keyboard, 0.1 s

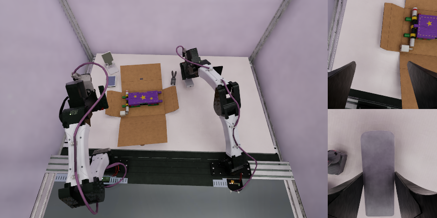R 152 873 735, -14 79 60, 97 0 24, 49. L -317 700 431, -15 63 76, 98 -1 20, 86. Camera 930, 0 87 49, 100 0 0

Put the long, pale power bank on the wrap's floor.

R> a2 r13 s4 q1 x44
